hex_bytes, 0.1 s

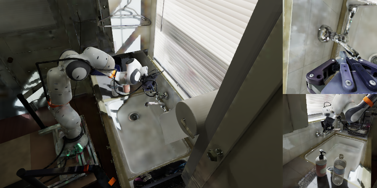R 98 898 967, 51 85 8, -73 48 -49, 3. Camera 1091, 0 70 72, 100 0 0

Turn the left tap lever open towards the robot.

7FB7FE803800800800F53
